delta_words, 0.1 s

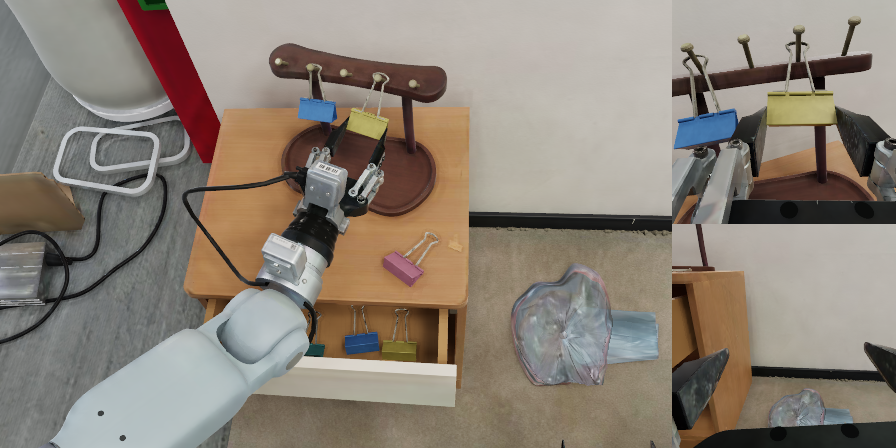R 216 888 182, 6 3 100, 100 -6 -5, 101. L -55 696 542, 42 -5 91, 91 10 -41, 50. Camera 1285, -12 86 50, 99 13 0

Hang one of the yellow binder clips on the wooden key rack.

L left 1 tipaway 0 close 10
